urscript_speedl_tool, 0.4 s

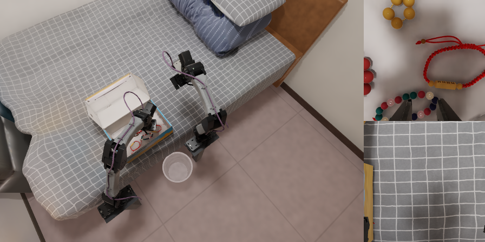R -5 953 648, -28 88 38, 80 0 60, 90. L -203 1191 453, 0 99 14, 100 0 -1, 18. Camera 1460, 0 92 39, 100 0 0

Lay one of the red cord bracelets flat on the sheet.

speedl(in_tool([0.000, 0.000, 0.000, 0.00, 0.00, 0.00]), a=5) # right
rq_move(0) # right
speedl(in_tool([-0.001, -0.002, 0.009, -0.01, 0.00, 0.00]), a=5) # left
rq_move(205) # left
